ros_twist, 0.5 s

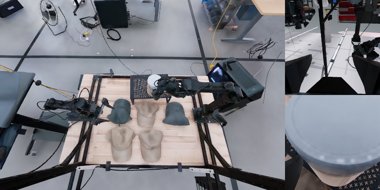R 117 -82 272, 57 45 -69, 63 -78 1, 79. L -58 226 214, -27 -96 2, 96 -27 2, 80. Camera -257 18 927, 43 1 -90, 1 -100 0

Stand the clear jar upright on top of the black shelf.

right_twist: {linear: {x: 0.045, y: 0.038, z: -0.019}, angular: {x: 0.00, y: 0.00, z: -0.24}}
right_gripper: {position: 0.068}
left_twist: {linear: {x: 0.000, y: 0.000, z: 0.000}, angular: {x: 0.00, y: 0.00, z: 0.00}}
left_gripper: {position: 0.080}
